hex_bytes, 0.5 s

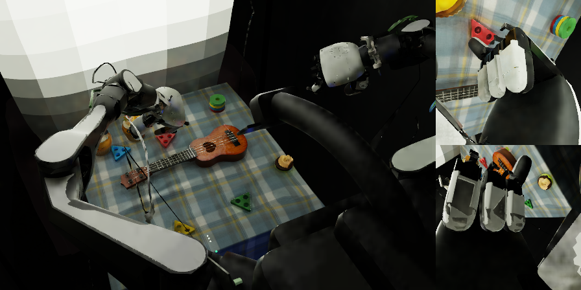R 283 703 855, -1 100 0, 100 1 -3, 56, tips 40 115 72, 44 38 85, 26 79 3, 39 82 -12, 57 74 -22. L -177 803 802, -39 92 -10, 76 38 54, 41, tips 23 -106 81, 23 -43 87, 19 -76 14, 35 -75 4, 52 -75 -7. Camera 857, 0 73 69, 100 0 0

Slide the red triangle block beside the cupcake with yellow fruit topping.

80080080080080080059380080080080080080080080080080080080080080080079187C7D286272E90196D800800800800800800800800800800800800800800800
